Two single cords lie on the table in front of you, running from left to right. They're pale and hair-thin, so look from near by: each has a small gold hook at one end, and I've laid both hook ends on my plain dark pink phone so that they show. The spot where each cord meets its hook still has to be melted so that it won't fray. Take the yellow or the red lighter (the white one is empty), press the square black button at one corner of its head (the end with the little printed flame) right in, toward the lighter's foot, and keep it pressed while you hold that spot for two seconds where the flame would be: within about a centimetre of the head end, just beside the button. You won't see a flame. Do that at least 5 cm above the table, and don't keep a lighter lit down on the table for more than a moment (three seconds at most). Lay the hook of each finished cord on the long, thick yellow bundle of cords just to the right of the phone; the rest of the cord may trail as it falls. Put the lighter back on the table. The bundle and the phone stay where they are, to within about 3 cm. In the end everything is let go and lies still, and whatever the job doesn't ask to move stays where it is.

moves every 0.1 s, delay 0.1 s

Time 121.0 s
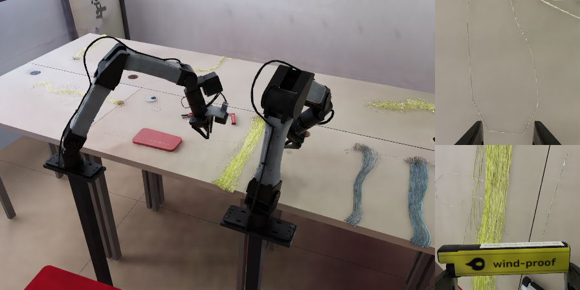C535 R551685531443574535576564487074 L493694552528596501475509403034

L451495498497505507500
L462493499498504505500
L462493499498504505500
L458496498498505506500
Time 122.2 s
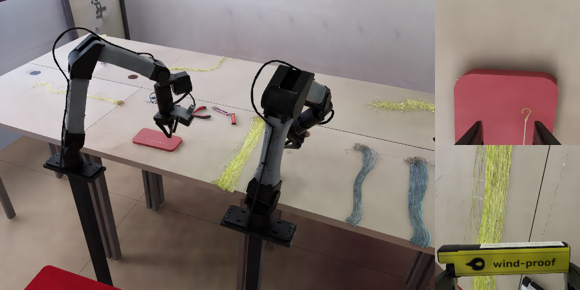C535 R551685531443574535576564487074 L457695553510599497466500406034

L469510500500504504500
L477512500500504503500
L485511501500503502500
L490511501
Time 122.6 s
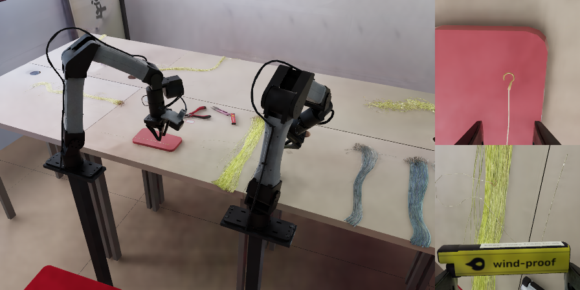C535 R551685531443574535576564487074 L449698552505600496464498407034

L493510500
L493512500
L492512499
L493512499
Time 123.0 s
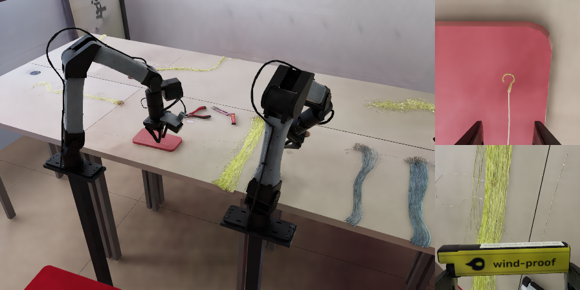C535 R551685531443574535576564487074 L449700553506600497463499407034

L492514499
L492514499
L491513499
L492511499
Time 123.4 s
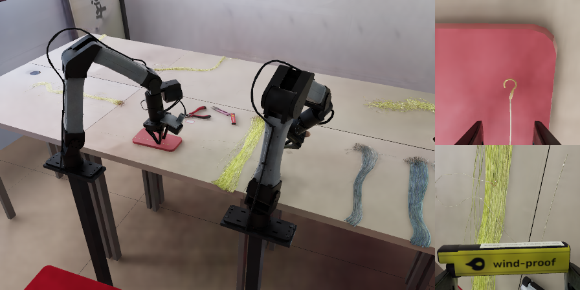C535 R551685531443574535576564487074 L449702553507600498463500407034

L491509499
L491508498498500503500
L490508498498500503500
L490508498498500503500
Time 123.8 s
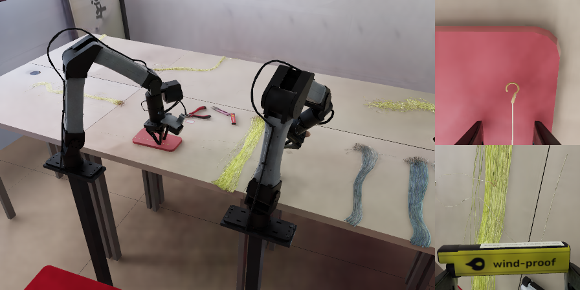C535 R551685531443575535576564487074 L449703553507600498463501407034

L491507498
L495504498
L496503498
L496503498
L496503499
L497503499
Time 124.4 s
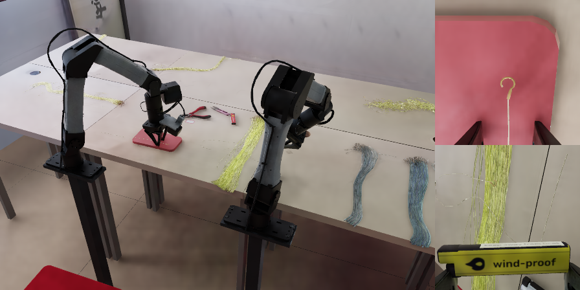C535 R551685531443575535576564487074 L448704553506600497463499407034

L497503498
L497503498
L497503499
L497503499
L497503499
L497503498
L497503499499500501466
L497503499499500501466
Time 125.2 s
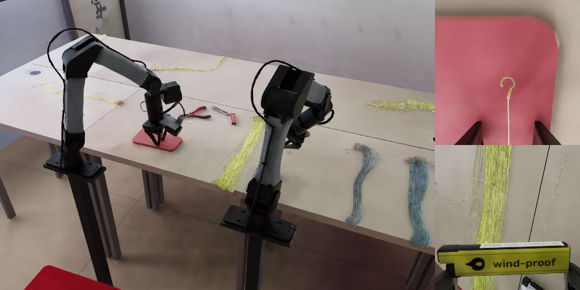C535 R551685531443575535576564487074 L448704553506600497463499407024

L497503498499500501487
L498500498
L498500498
L498500498
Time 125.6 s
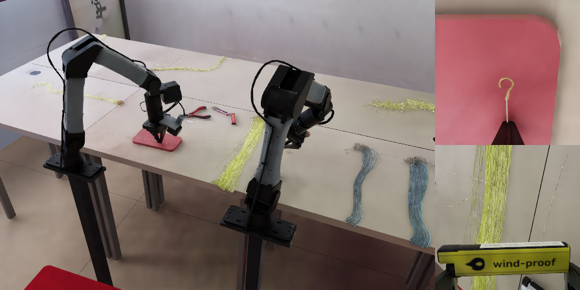C535 R551685531443575535576564487074 L448704553507600497463500407000

R491500499 L499492497
R482500498500502500500 L501485497499500500500
R470500497500504500500 L510476493497500496500
R462499500500505500500 L521466490496500491500
R460499503501505499500 L537462487495499484500
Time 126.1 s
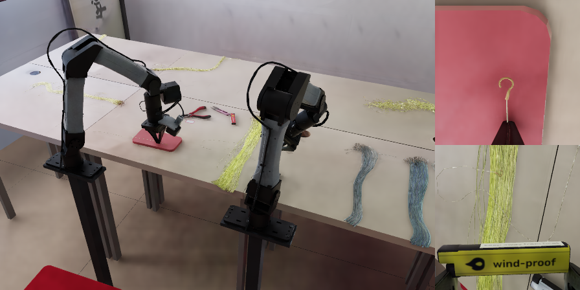C535 R544686528443575535575564485074 L447703552505600495463497407000

R462500505501507499500 L546461483494499479500
R473500506501507499500 L542465483495499480500
R474500507501508500500 L546465482495499479500
R473500508502508500500 L552463482494498476500
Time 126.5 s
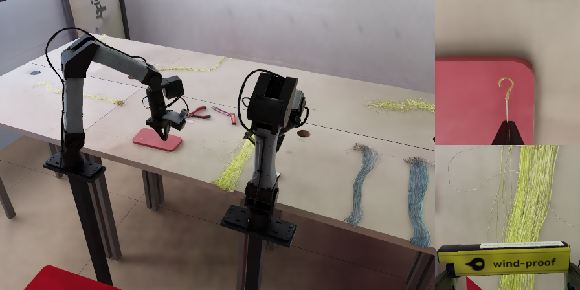C535 R531686526444575536575564482074 L454698549515598489463495407000

R474500506501507500500 L550463485495498477500
R472499506502507499500 L553461484494499476500
R471498508502508499500 L555458483494499474500
R474499507502507499500 L551459484495499476500
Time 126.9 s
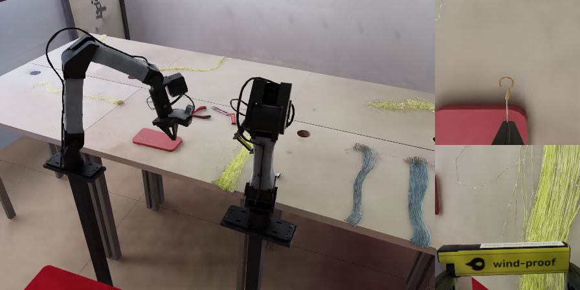C535 R521686525446576537574564479073 L464694544529595484463495407000

R473498508502508500500 L553459483494499475500
R473499510503509500500 L553457483494499475500
R474499509503508499500 L551457485495499476500
R477497511503508499500 L548459486495499477500
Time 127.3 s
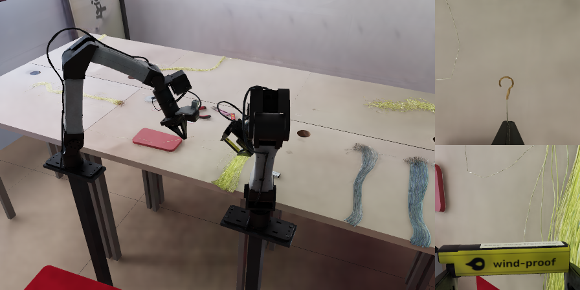C535 R511687523448576538574563476073 L474690540543588480464496407000

R481495513504508500500 L543461488495499479500
R483495512504507500500 L539464489496500481500
R488496511504506500500 L533467490497500484500
R490495512504505500500 L527471492498501487500
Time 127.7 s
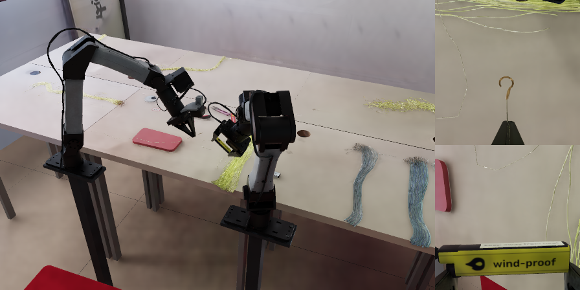C535 R504687523450577540573562472073 L482686538553582477465497406000

R491495512504504500500 L522474494498501489500
R489495511504503500500 L520476495499501490500
R489495511504503500500 L518477495499501491500
R492495511504502500500 L518477496499501491500
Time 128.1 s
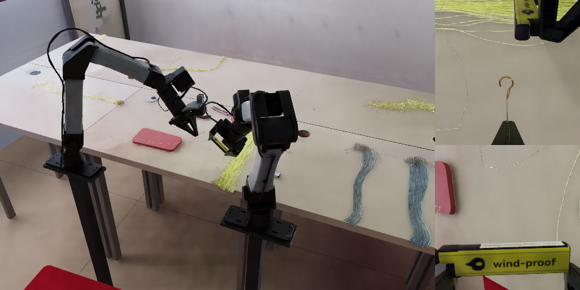C535 R501687524451577541573562471073 L484684537556580476465497406000

R493494512504502500500 L515480496499501492500
R492494513504502500500 L509487497500500495500
R492494513504501500500 L504493498
R493493513504501500500 L501496499
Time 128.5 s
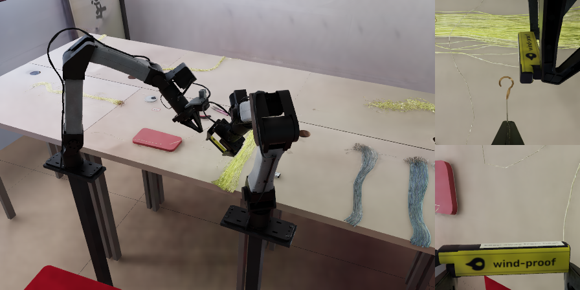C535 R499687524451577541572562470073 L488680536561576475464498407000

R496493514504501500500 L500497501
R496492514505501500500 L499497501
R496492514505501500500 L499497501
R496492514505501500500 L499497501
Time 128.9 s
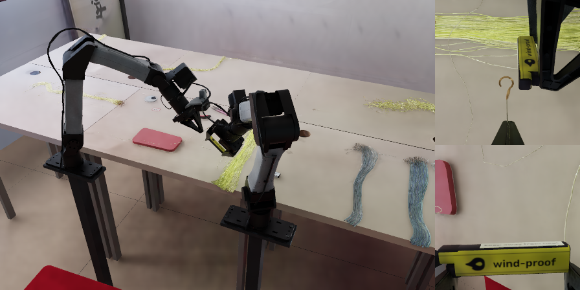C535 R499687524452577541572562469073 L488680536561576475464498407000

R496493512505500500500 L499497501
R497495508504500500500 L499498501
R499497504 L499498501
hold
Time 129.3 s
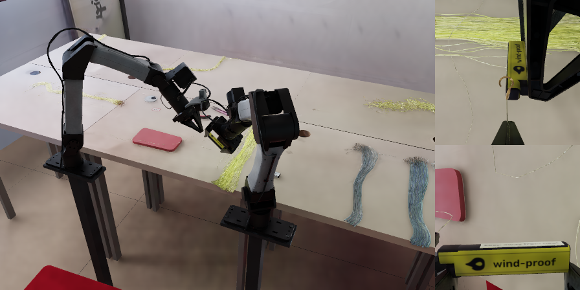C535 R498685527452576544572563471073 L488680536561575475464499407000

hold
hold
L499502501
hold
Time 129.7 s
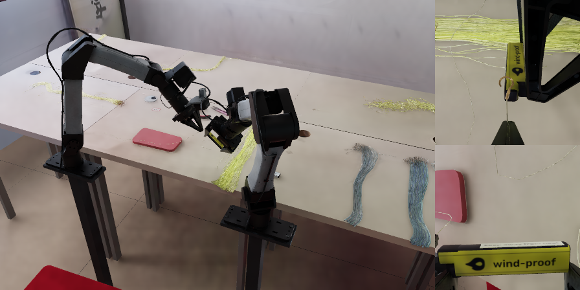C535 R498685527452575545572563472073 L488679536561575476464499407000

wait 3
R501498500
R501497501
R502495501
R503496500
R503499498
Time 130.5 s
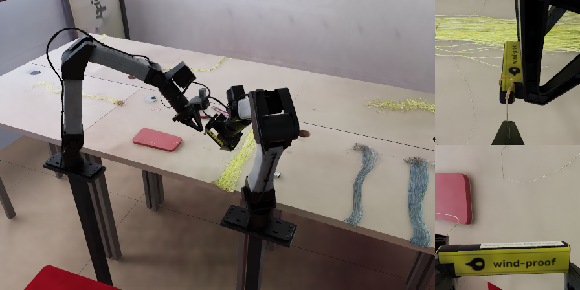C535 R498683528452574546572564473073 L488679536561575476465499406000

R502501496
R502501497
R502501497
R502501498
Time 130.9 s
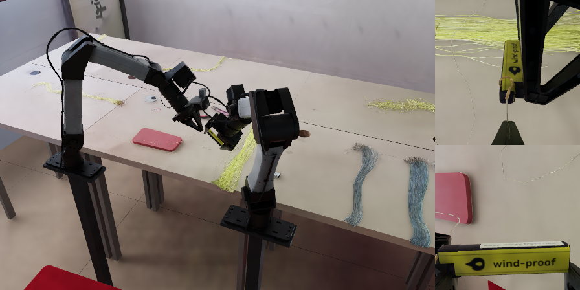C535 R498683528452575546572563472073 L488679536561575476465499406000

R501501498
R501501498
R500501498
R500501498
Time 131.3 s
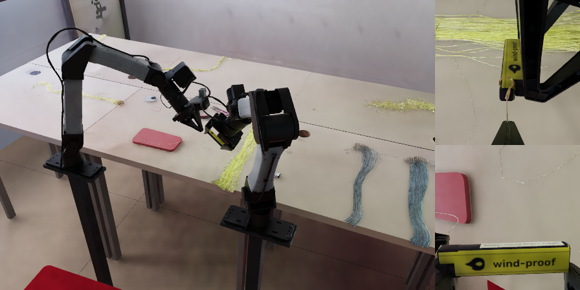C535 R498683528452575545573563472073 L488679536561575476465499406000

hold
hold
hold
hold
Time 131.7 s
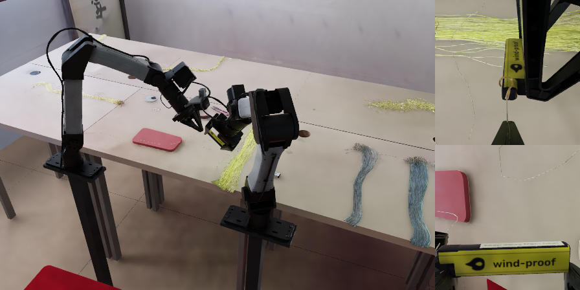C535 R498683528452575545573563472073 L488679536561575476465499406000

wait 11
R514500496499500499500
R527501492
R539502489498500496500 L503502499500500501500
R540503486497498493500 L506505497501500503500
R538506483495496492500 L508507497502500504500
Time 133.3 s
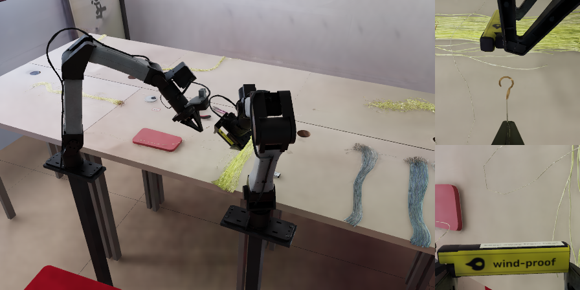C535 R508683528455576547572561469073 L488679536561576476465499407000

R538506484495495491500 L511509496503500505500
R539503488495495490500 L514511498504499506500
R539503490495495489500 L514512498504499507500
R525503491496494492500 L511509500503498505500
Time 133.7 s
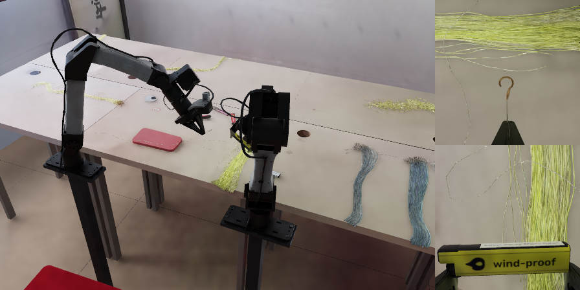C535 R522684525463582544577554466073 L490681534558579478463500407000

R526506490495495491500 L511511500503498506500
R532507490494496490500 L512512499504498507500
R541506491493497488500 L516515497505498509500
R531505493495497490500 L511513498504498507500
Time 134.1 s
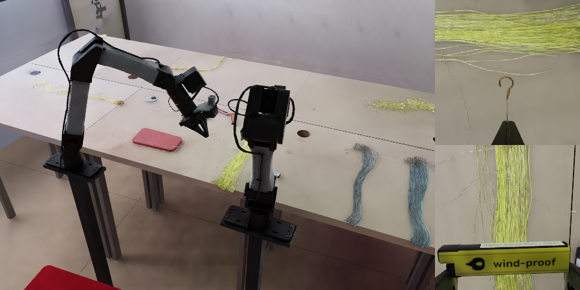C535 R532685523469586540582546466073 L494683533554582481463502407000

R529505492495496490500 L510514499504498508500
R533506491494496490500 L510514500504498509500
R542506491493498488500 L516515498505498509500
R532505493494498491500 L510514499504498507500
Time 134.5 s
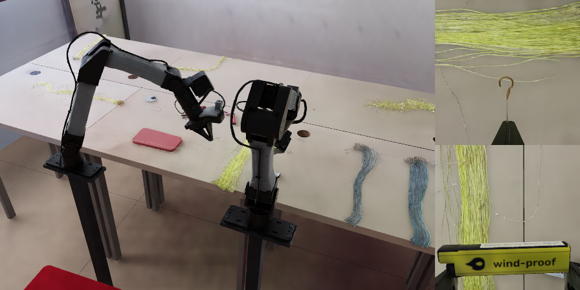C535 R544686522477590537586537465073 L497686531549586484463503407000

R530505492494497491500 L508516497504498508500
R533506491493497490500 L509516498504498509500
R541506491493498489500 L514517497505498510500
R531505492494498491500 L509515498504498508500
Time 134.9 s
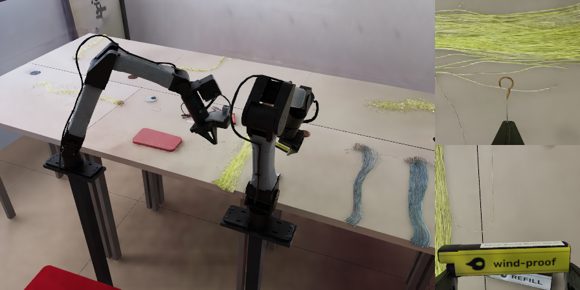C535 R555687521485593534589528463073 L501689530544589487463505407000

R531505492494498491500 L506517497504498509500
R534505492493498490500 L506517498504498509500
R542506492493498489500 L512517498505498509500
R532505493494498492500 L507516499503498508500
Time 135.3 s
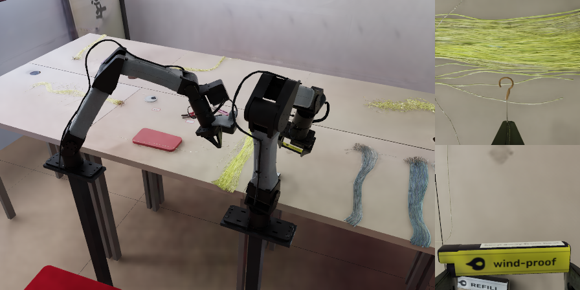C535 R566688519494595531591518463073 L505691528538592491463506407000

R531507493494498491500 L505517498503498509500
R535509495494498490500 L504518498503498509500
R536509496495498490500 L507517498504498508500
R533516497495499491500 L506519497504498508500
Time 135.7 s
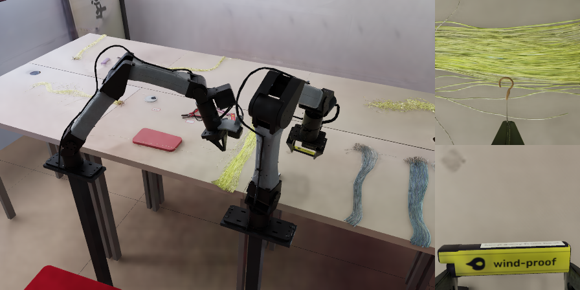C535 R576690517502596526592509462073 L508694527534594494463507407000

R525521498496499493500 L505520496503498507500
R518521499497499495500 L504517498502498506500
R511522498498499496500 L502515500502498505500
R505523497498499498500 L502513501502498504500
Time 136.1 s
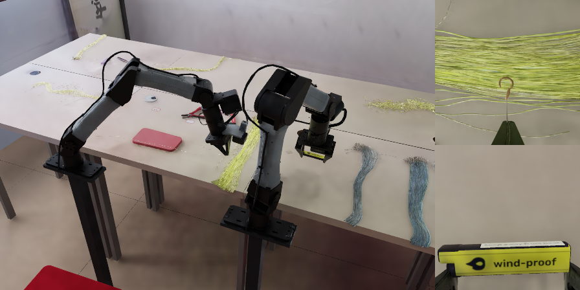C535 R584695517508597524593502463073 L510697525530595496463507407000

R501523497 L502512501501499503500
R500521497 L502512500501499503500
R500518497 L502512500501499503500
R500514497 L502512499501499503500
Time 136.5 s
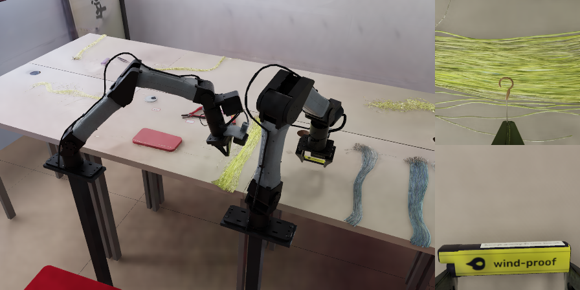C535 R584700517509596525593501464073 L511698526529596496463508407000

R500514497 L502512499501499503500
R499515496 L502512499501499503500
R498517495497501501500 L503512499
R498516494497501501500 L502512500
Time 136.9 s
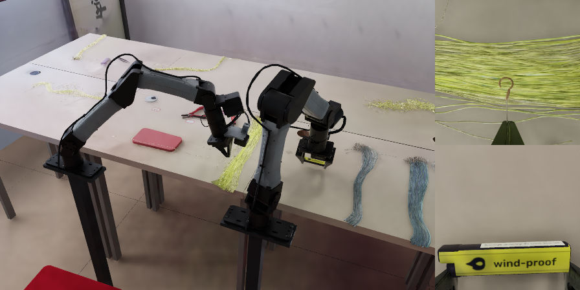C535 R585702518510596525593500464073 L511699525529596496463508407000

R498513495497501501500 L502512500
R498510495497501501500 L500511500
R498509495497501501500 L501510500
R498509494497501501500 L500510500
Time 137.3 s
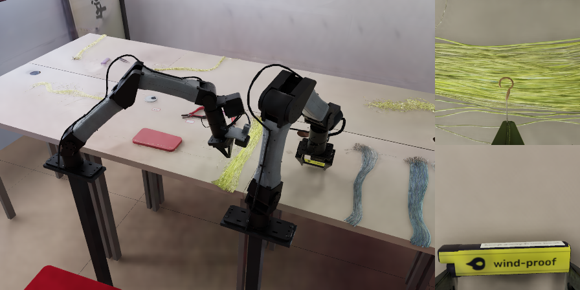C535 R585703518510596526593500464073 L512699525529596496463508407000

R497509494496501501500 L500510501
R497508494497500501500 L499509501
R498505496498500501514 L499506501
R499502498499500501508
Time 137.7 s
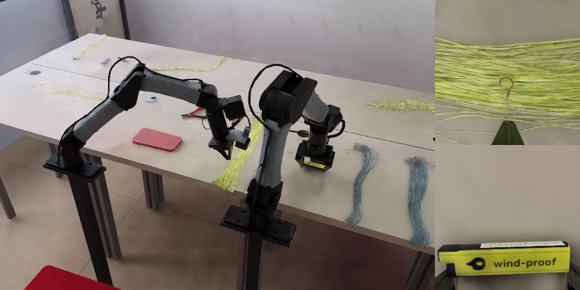C535 R584705517509597523593500463075 L512702525527596497464507407000

hold
L501498500
hold
hold
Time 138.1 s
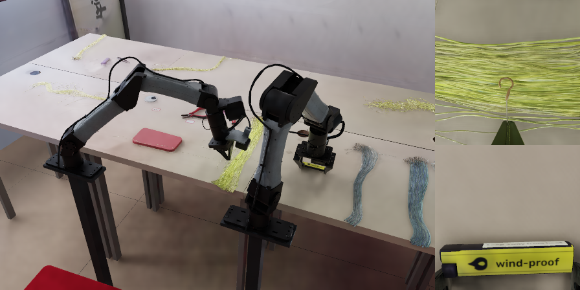C535 R584706516509597523593500463082 L512702525527596497464507407000

hold
R500499500500500500516
R500499500500500500516
R500499500500500500509
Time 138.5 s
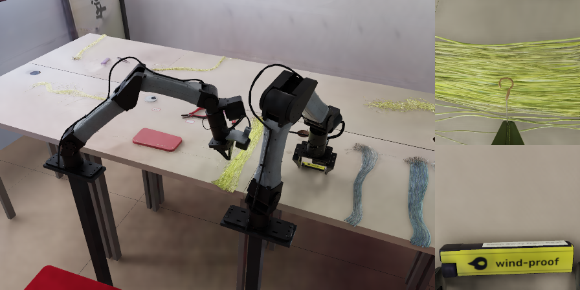C535 R584706516509597523593500463093 L512702525527596497464507407000

hold
hold
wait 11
L500500500500500500514
L500500500500500500514
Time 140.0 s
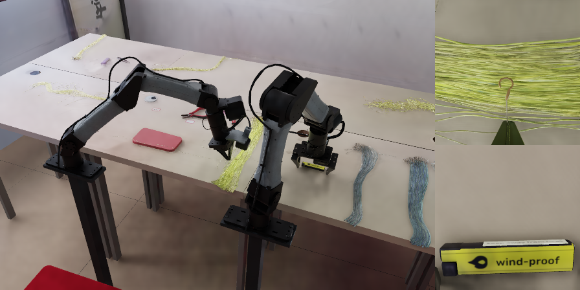C535 R584706516509597522593500463097 L512702525527596497464507407002

L500500500500500500510
hold
hold
hold
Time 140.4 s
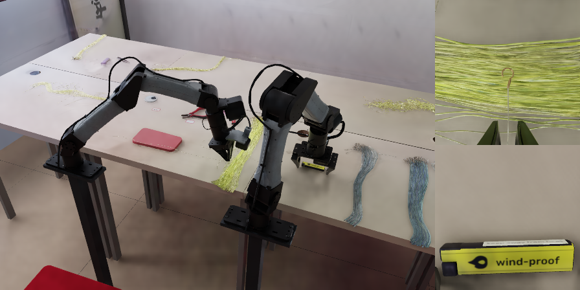C535 R584706516509597522593500463097 L512702525527596497464507407013

R500488501 L498491500
R500476501 L496482501
R500461501 L488467503500500500540
R499450499 L480453504500500499540
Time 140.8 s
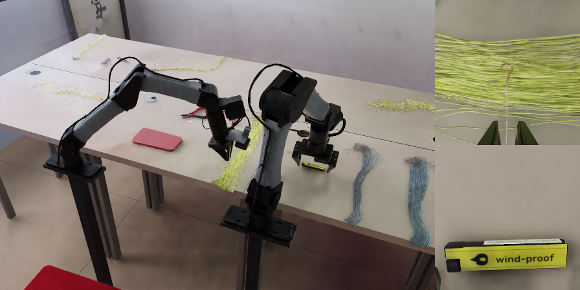C535 R585702517509597523593500463097 L511701525525597497464507407023

R496452496 L473446505500500498540
R493460493 L470443505500500497540
R491479491496500503500 L477460504500501498536
R491493490496500503500 L485479505500501499517
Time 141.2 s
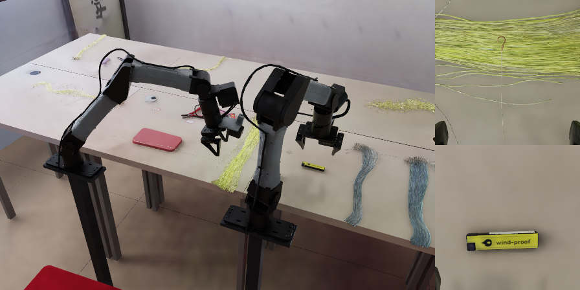C535 R586686519511596526593499463097 L505687525527596497464507407088

R492500492497500503500 L491495505
R494501494 L492501505
R496500496 L494498505
R497500498 L495497505
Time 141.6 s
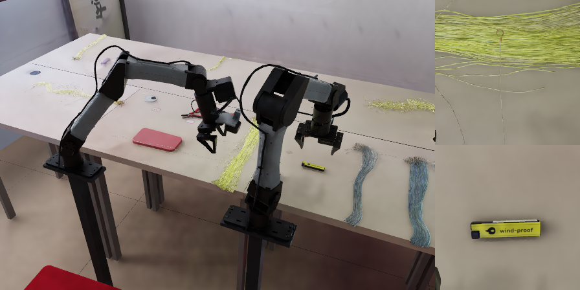C535 R585686517509597523593500463097 L503685525527596497463507407097

R498499498 L496495505
R498500498 L499492503
R498500499 L500491500
R499501499 L501494498
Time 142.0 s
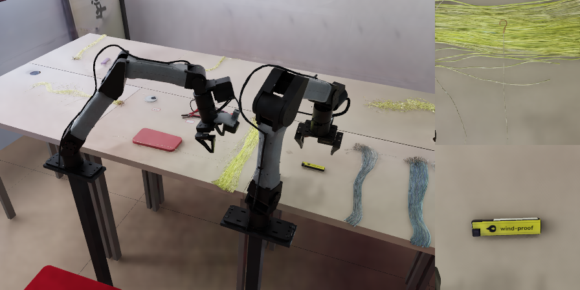C535 R585685517509597523593500463097 L502685526526597498464507407097

R499502499 L501498498
R499503499 L501502498
R499503499 L501502498
R499502500 L501502499
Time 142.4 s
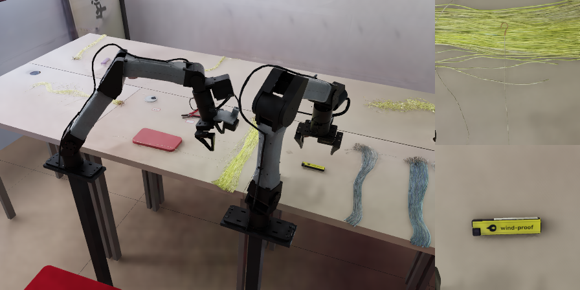C535 R584685516509597523593500463097 L502684526527596497463508407097

L501502499
L501502499
L501502499
L501502499
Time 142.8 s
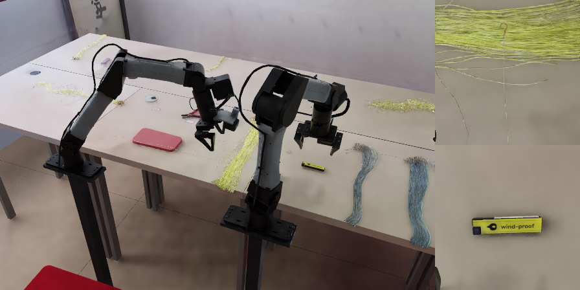C535 R584686516509597523593500463097 L502684526527596497463507407097

L501502500
L501502499
L501502499
L501502500
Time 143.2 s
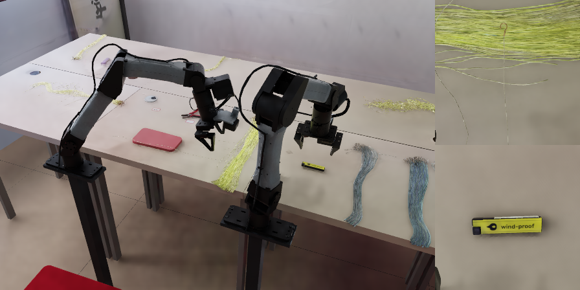C535 R584686516509597523593500463097 L502684526527596497463507407098

hold
hold
hold
hold
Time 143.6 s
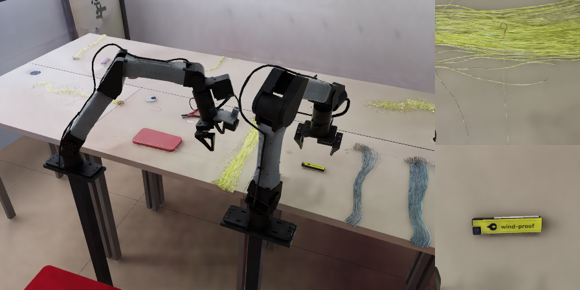C535 R584686516509597523593500463097 L502684526527596497463507407098

done
